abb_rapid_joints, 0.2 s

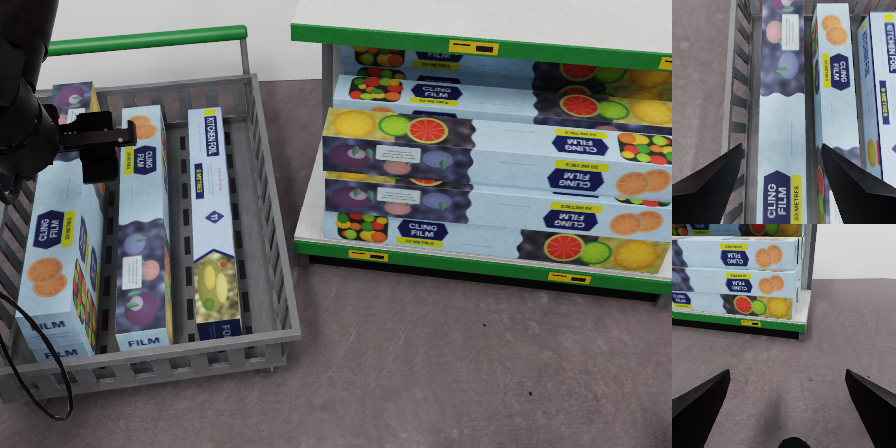R joints -3 5 0 -9 -2 0, 240 -314 111, 97 -4 -26, -4 -100 -1, 92. L joints -12 114 105 -51 -10 -14, 495 231 158, 51 5 -86, 9 -100 -1, 63. Camera -48 18 617, 71 -6 -70, -8 -100 0
T_ROB_R: MoveAbsJ [-3.3,5.3,0.4,-8.9,-1.5,0.2], vmax, fine, tool0;
T_ROB_R: g_MoveTo 91.6;
T_ROB_L: MoveAbsJ [-12.1,113.5,105.1,-50.5,-9.9,-13.9], vmax, fine, tool0;
T_ROB_L: g_MoveTo 63.4;

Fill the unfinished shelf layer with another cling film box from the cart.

T_ROB_L: MoveAbsJ [-11.5,115.8,105.7,-48.6,-9.1,-13.1], vmax, fine, tool0;
T_ROB_L: g_MoveTo 64.5;
